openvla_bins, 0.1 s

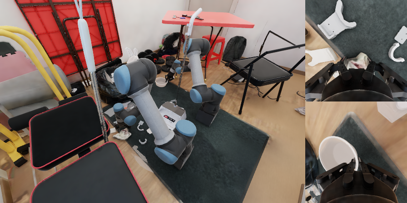R 191 -268 1640, -37 70 61, 93 24 29, 9. L -253 255 1096, -1 74 67, 100 -6 7, 65. Camera 943, 1 -74 -67

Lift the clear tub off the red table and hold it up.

128 129 128 128 128 128 0 128 126 127 128 128 128 75
